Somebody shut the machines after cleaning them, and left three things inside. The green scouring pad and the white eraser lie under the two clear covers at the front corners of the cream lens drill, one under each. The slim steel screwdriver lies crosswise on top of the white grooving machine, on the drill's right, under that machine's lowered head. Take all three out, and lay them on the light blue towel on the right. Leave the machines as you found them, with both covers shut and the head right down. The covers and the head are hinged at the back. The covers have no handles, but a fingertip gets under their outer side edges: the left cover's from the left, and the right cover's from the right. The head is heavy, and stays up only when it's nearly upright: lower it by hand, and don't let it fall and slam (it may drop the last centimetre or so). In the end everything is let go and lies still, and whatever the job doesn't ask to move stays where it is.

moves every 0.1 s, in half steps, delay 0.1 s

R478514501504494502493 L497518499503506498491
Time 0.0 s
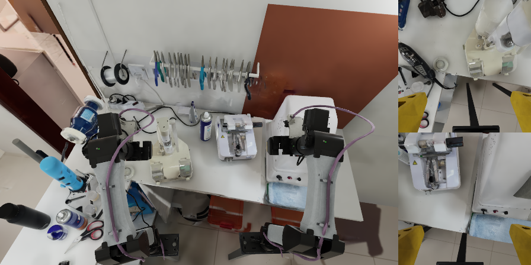C558 R580674340498588547600501503094 L443675336501589546600498502095

R455528502506486503493 L494534497510512497491
R435540503510480506484 L493548495515520494480
R422536505516478507487 L495542499522526494485
R425528510519480510493 L498532508529530495492
R424528516520478511487 L500532512532534496484
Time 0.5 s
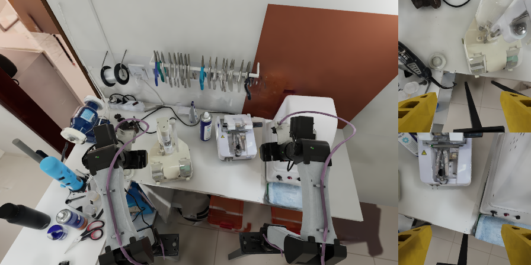C558 R569684339490588547599502516076 L441687333508588547600493496072

R421530520521478513487 L499536514532536496484
R419532519520478514493 L500536512532536496491
R416532518520478514487 L501536513532536496483
R416528518522478515488 L502536512535538496484
R416528518522478515493 L501534511535538496492
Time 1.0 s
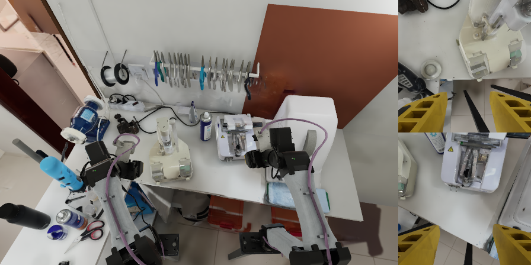C558 R554694340478584550595506532052 L438700332520582554597489481040

R415528516522478515487 L501534511535538496484
R414526519522478515487 L501534511535538496484
R414524519522478515493 L503538510534538495491
R414524519523478517487 L503542510531538494484
R414524519523476517487 L506542510533536493485
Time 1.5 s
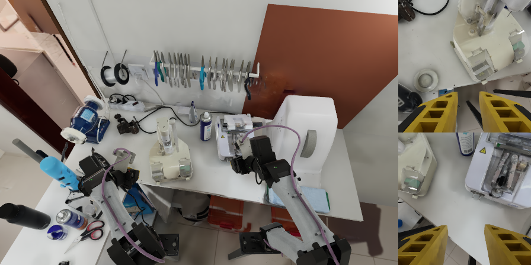C558 R539704340466578552588507548034 L436711331533574559592488463016

R414526519522476518493 L508538509534536495493
R411526518521476516487 L510542510533536493492
R410528519519476517487 L512544514533534493492
R409528518519476517493 L514548513533534493500
R411530518520474519491 L521550516533532493500
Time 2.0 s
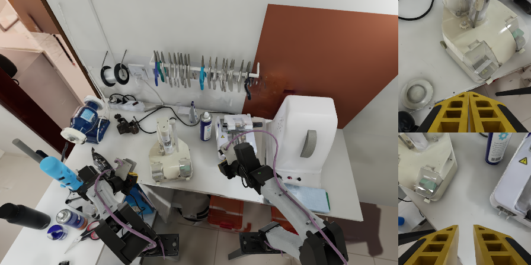C558 R524714341453572551578507562015 L436724332547565560583489446000

R410532517522472518491 L524550518533532493500
R419526516522474518500 L525544520532528491500
R421530515524470518496 L525540520530526492500
R424534516525466520500 L526534522530524492500
R436526513524468518500 L524522518526520492500
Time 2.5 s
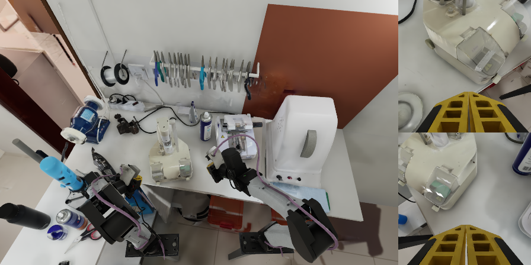C558 R511726343441566547568508573000 L438736334558556559574494433000

R444526511524466518500 L522514515521516493500
R449518511527466519500 L520506511518512492500
R453520511526466517500 L521504509516510491500
R466510505520474514500 L521498504510508490500
R471502505520476514500 L519494501507506489500
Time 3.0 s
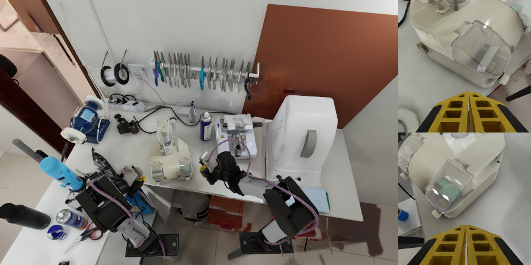C558 R503736344430559540554506584000 L440741336562552559568500427000

R476500507520480514500 L516490500506504490500
R481508506516482512500 L516490500505502488500
R487514501512484509500 L516490500505502488500
R487508501511484507500 L516490500504502486500
R489506501511486507500 L515492498503502489500
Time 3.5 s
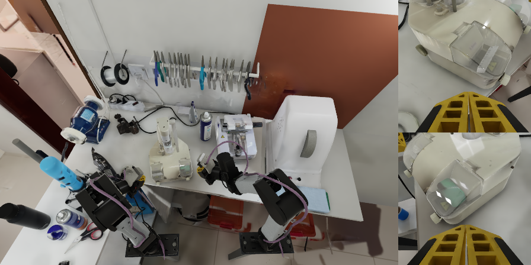C558 R500738345424553538546503589000 L440740337563550559568501426000

R489508501508486507500 L512494498500500491500
R489508501508486507500 L507494496
R491504500508490507500 L505498497
R491498500507492505500
R494492501506494506500
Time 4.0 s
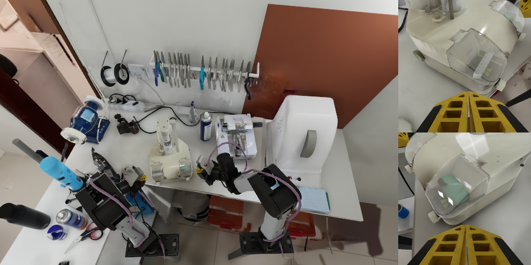C558 R499741346421551535542501591000 L442740336566547559567499426000

R495494499505494504500
R496496498503494505500
R497496499502496503500
hold
hold
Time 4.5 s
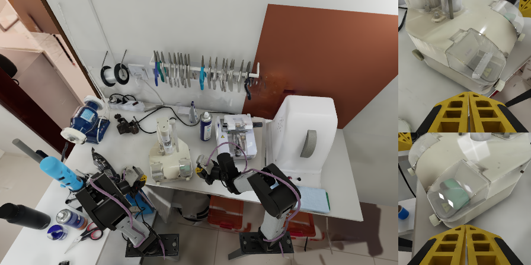C558 R499740346420549535540501592000 L442740336566547559568498426000

hold
hold
hold
R495512503 L505508504
R488518507 L509518508
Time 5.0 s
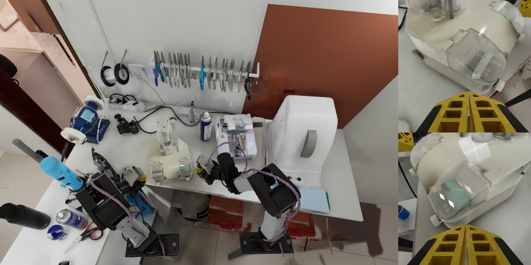C558 R498740346419548534539501592000 L442740336566547559568498426000

R479524512 L516526516
R471518519 L516532523
R467500523505502501500 L513526527
R464488521506502503500 L510520526
R471476514506502503500 L505508520
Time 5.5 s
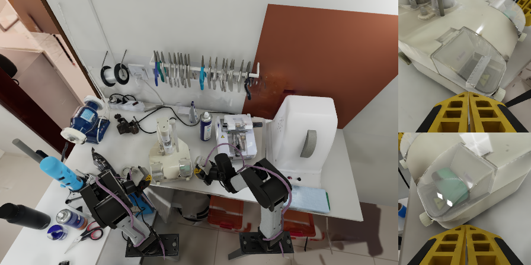C558 R496746347419550532538501592000 L447743339566547559567499426000

R479474512 L509500511
R487474505 L513494502
R488470502 L514488497
R487466498 L516486491
R487460494 L515486487
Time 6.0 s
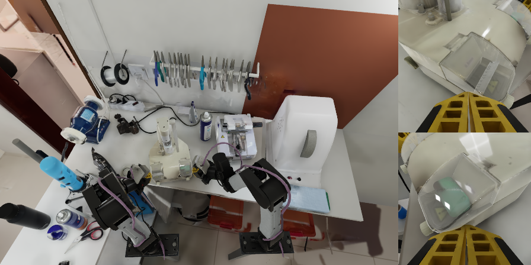C558 R495744347420549533538500592000 L447742340564548560568501427000

R487458489 L517482486
R485458486 L518480483497504495500
R484454484 L522474483499504494500
R482448485 L525470483498504492500
R479432487 L525454488498504492500
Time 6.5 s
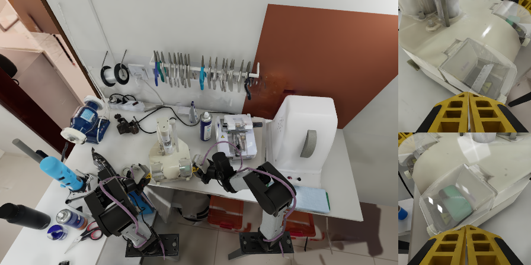C558 R495740347421550535540500592000 L447738339562550561569502427000

R476420491 L527442491499504489500
R472410504 L524432505499504489500
R471406519 L511424524500502491500
R470412533 L494428542
R480428537 L489436553
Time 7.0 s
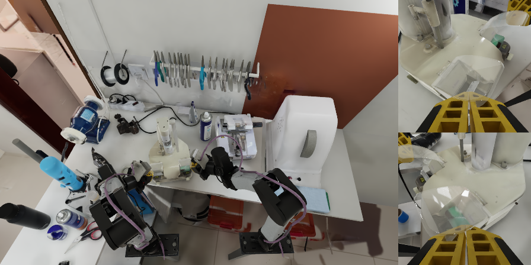C558 R491727349420548536540498592000 L450727340565549558567499426000

R488454528 L491456544
R494472517 L491470537
R498486513494500497500 L491484528
R497492511494500497500 L490488527
R496490514 L488490528
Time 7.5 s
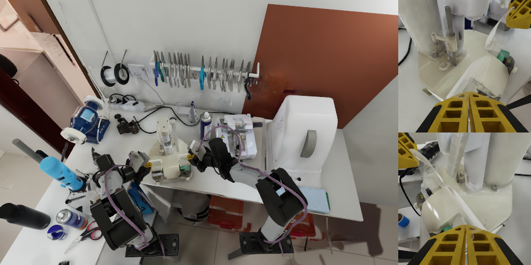C558 R489721354419548534539500592000 L450722345565548558568497426000

R497492515 L489490529
R497492511 L491492524
R498492508 L491494521
R499492505 L489496518
R498492504 L489496518505500504500
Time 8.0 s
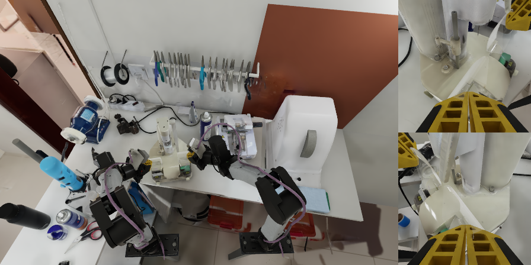C558 R489721355419548534539501592000 L450721346566548558568496427000

R498492504 L488494519506500503500
R498494504 L488496519506500503500
R499496503 L488496516505500504500
R499496503 L493496508
R499496503 L496496505
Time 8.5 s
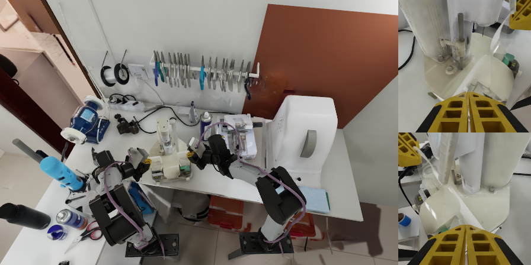C558 R489721355420549533539501592000 L449721348565548559568498426000

R499496503
R499496503
R499496503
R499496503
R499496503
R499496503
R499496503
R499496503
R499496503
R499496503
R499496503
R499496503
R499496503
R499496503
R499496503
R498496501
R505500488 L485504495
R513502474 L471506489
R517508461502498496514 L452508484
R520512447502496492506 L439510482
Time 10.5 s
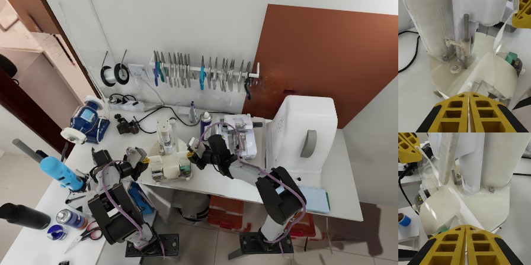C558 R490720354419548534539500592002 L444721348564549560568500427000

R516516452504488479505 L438504492
R513522458503482468500 L442498503499506494500
R508530458501478458507 L446494515500506493500
R507530459501474453507 L448492518500506491500
R508534458500474452509 L458494515500504491500
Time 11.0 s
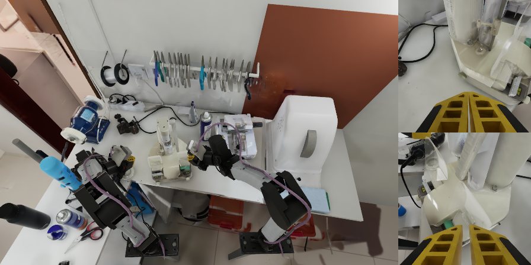C558 R490718352423555531530488595010 L428721352563550560568503427000

R513544454498474448505 L465492511499504489500
R516554452494474446508 L480494505498502488500
R518560451493474444506 L488496502496502489500
R521562451492474442508 L500498496496500489500
R521560451492474442505 L506498494496500489500
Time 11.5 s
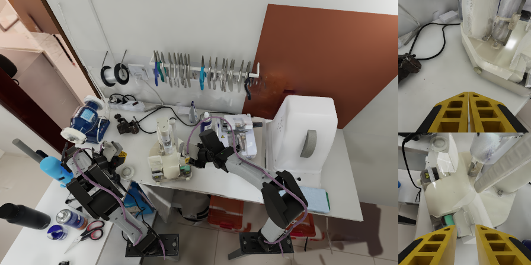C558 R488718350434570525512476596022 L421720356564550559567503426000

R521558451495474443508 L509500492496500489500
R523556452495474443506 L508500493498500488500
R526558453493474444507 L506502494499498489500
R527556455493476447500 L506502494499498489500
R527558459491484459500 L506502494499498489500
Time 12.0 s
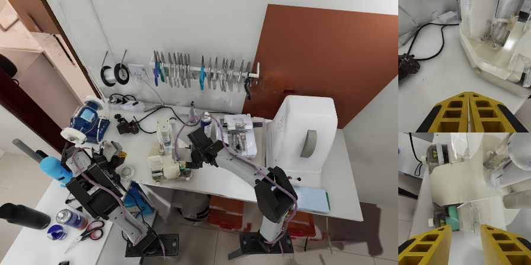C558 R487720348450584521491471595033 L421720355565549558566502425000

R528560464489490469500 L504502495498498492500
R525560467489496476500 L502504496499498494500
R521558472489496481500 L501506495
R519550469488498484500 L500506496
R517550469489498485500 L500508496
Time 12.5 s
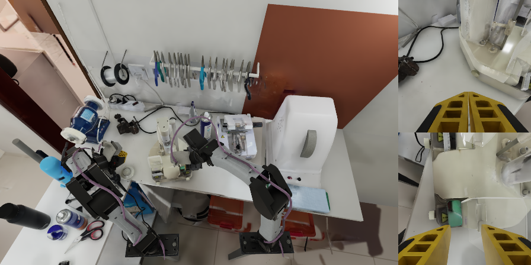C558 R488724348456587520485471595033 L422719355566547559566500425000

R515550470489498488500 L498504497
R514550469488498486500 L498504497
R516548468488498486500 L497502499
R516544468489498488500 L496502500
R518540467489498488500 L496500500
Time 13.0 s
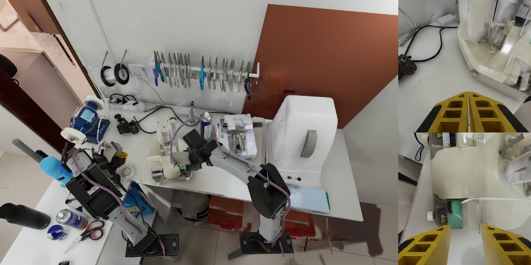C558 R487726348456588520485471595033 L422720355566547558567499425000

R518540467489498488500
R518538467489498488500
R515534470490498490500
R513522479492498491500
R511514487494500494500
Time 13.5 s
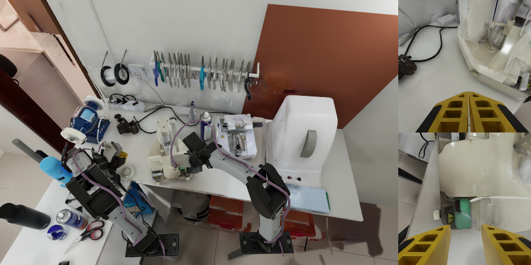C558 R488729345459590517483475595033 L422720355566547558567499425000

R507508492495500496500
R504506495
R502502496
hold
hold
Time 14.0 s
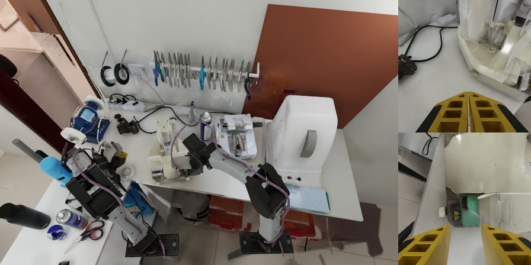C558 R490731344461591515483477596033 L422720355566547559567499425000

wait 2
R496508505
R493516511
R490528515
R488530519
R486524520
R488510519505500504500
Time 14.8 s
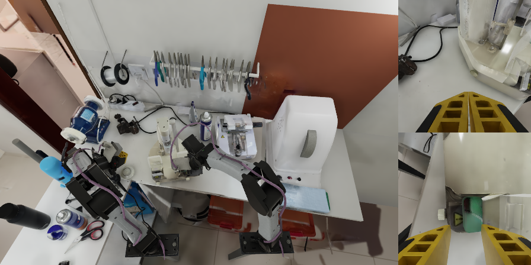C558 R489736345462592513483479596033 L422720355566547559567499425000

R488508516505500504500
R490508515505500504500
R490510515505500504500
R491512512
R493514511
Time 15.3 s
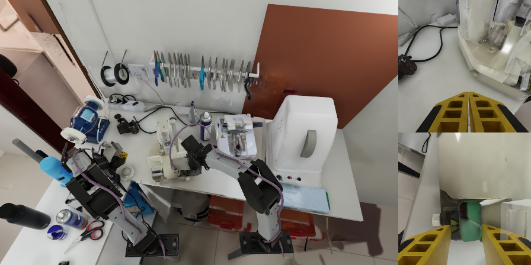C558 R488738346462591514483479596033 L422720355566547559567499425000

R493514508
R493512508
R495506507
R494504510
R494502510
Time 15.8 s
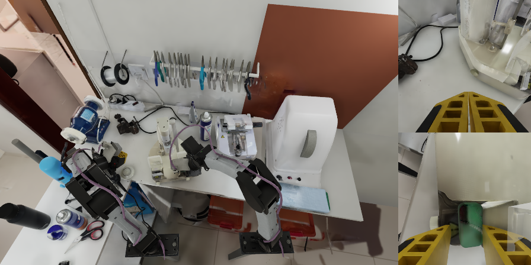C558 R488740346462591513483479596033 L422720355566547559567499426000

R494502510
R493502508
R496500509
R495500507
R495500507
R495502507
R496504505
R496504505504500502495
R497506502504500502495
R497506502504500502495
R502506499
R502506499500502500494
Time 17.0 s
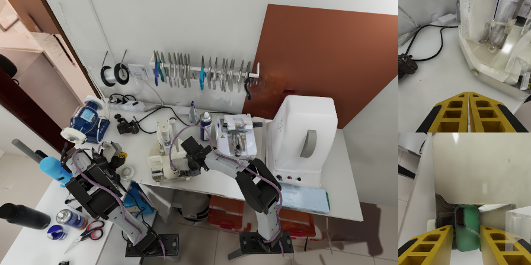C558 R487740347460590515483477596027 L422720355566547559567499426000

R503506498499502498494
R505506497498502497494
R506506494498500497494
R506504494498500497494
R506504494498500497494
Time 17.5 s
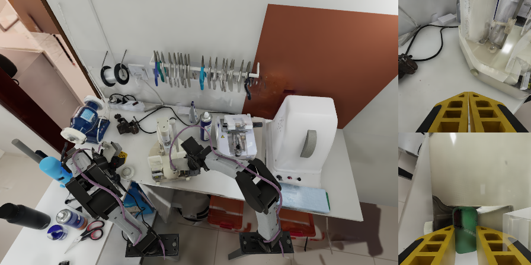C558 R486740347459590516483476595017 L422720355566547559567499426000

R506504494498500497494
R506504494498500497494
R506504494498500497495
R506504494498500497495
R506504494498500497507
R506504494
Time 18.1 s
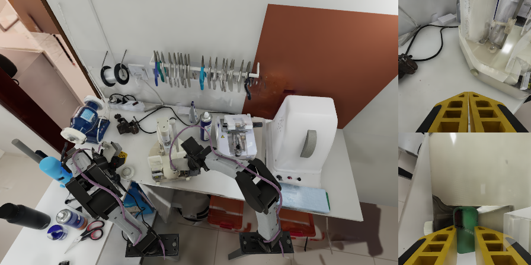C558 R487741347459590516483476595015 L422720355566547559567499426000

R504502495
R504502495
R503504494
R504502495
R502502496
R502502496
R502502496
R502502496
R505488493
R507474492
R517452481497502499500
R528432472
R561408449501512502500
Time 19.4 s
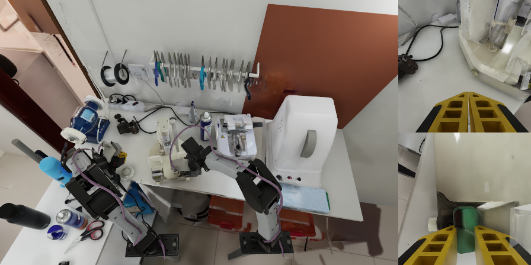C558 R489739344463592513482479596016 L422720355566547559567499426000

R587392430504518507500
R614400430505530509500
R624414447506536510500
R639444469505544509500
R653466482503548505500
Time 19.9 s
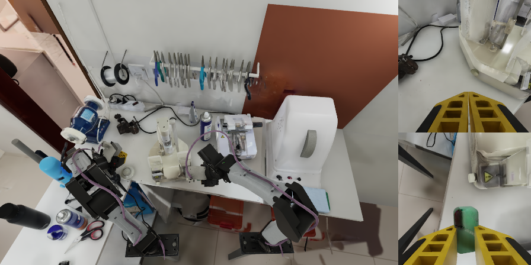C558 R512725330465592520496478597016 L422720355566547559567499426000

R658474486503548505500
R657472484506546506500
R656472482507544508500
R654474479506540506500
R649480475506534506500
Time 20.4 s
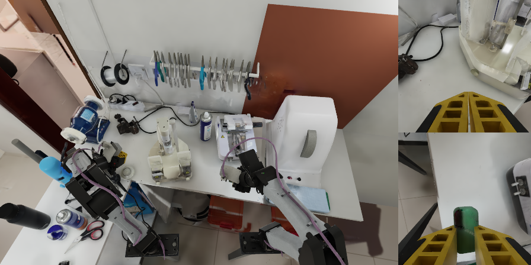C558 R548723326476592532532477592016 L422720355566547559567499426000

R644484471504530507500
R642492470504524507500
R636496473507518508500
R634504476508508507500
R632510482512502505500
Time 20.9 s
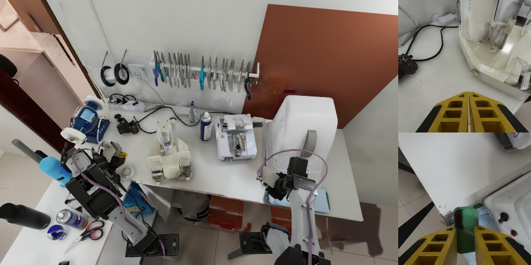C558 R583725319486593534561481577015 L422720355566547559567499426000

R635512490515500503500
R643504501521500497500
R658496511525502491500
R669496514524504486500
R662506513523506484500
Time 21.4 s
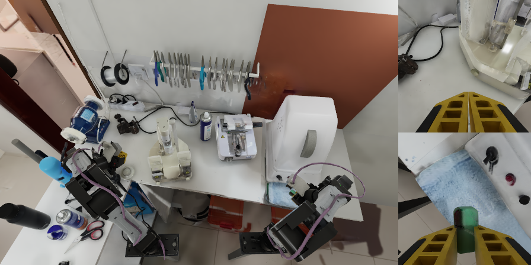C558 R612733312484593534571487569015 L422720355566547559567499426000

R652514512522508485500
R613522516520504486500
R585526520518500487500
R557524523517498486500
R546522524516498488500
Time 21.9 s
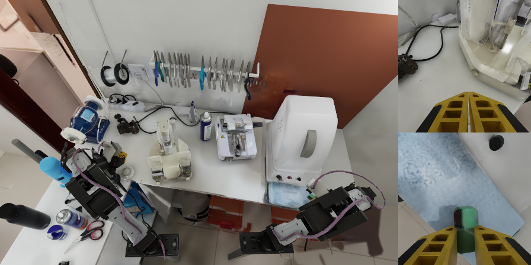C558 R630743312487592536573485566015 L422720355566547559567499426000

R540514521516500488500
R531510517514500492500
R522500515514500492500
R520492514513500495500
R514488513513500495500
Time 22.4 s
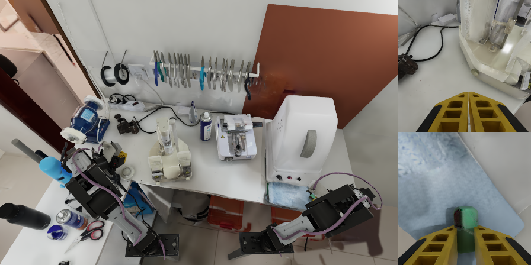C558 R633747313490592538572481566015 L422720355566547559567499426000

R513488511512502498500
R513486511512502498523
R510486510512502498523
R510488510510500497513
R507490508508500498500
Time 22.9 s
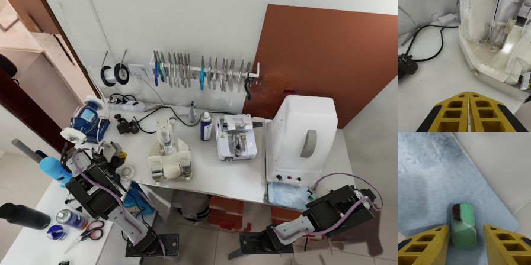C558 R634747314491591541573478565037 L422720355566547559567499426000

R506492506
R506494503
R504494502
R503494501
R504496500
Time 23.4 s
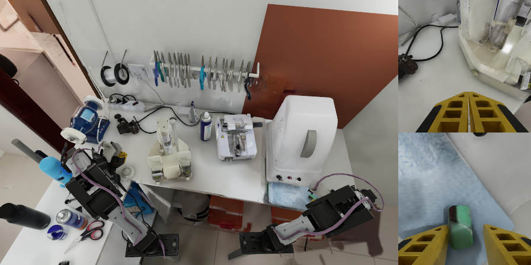C558 R634746314490590543573477565037 L422720355566547559567499426000

R504496500
R503496501
R503496501
R503496501
R504496500
R503496501
R503496501
hold
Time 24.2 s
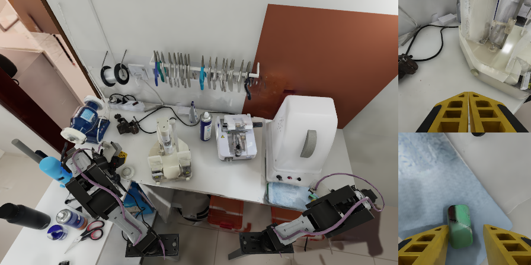C558 R635746314491590543572476565037 L422720355566547559567499426000

hold
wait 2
R499494498
R499488498
R499476498
R495466496
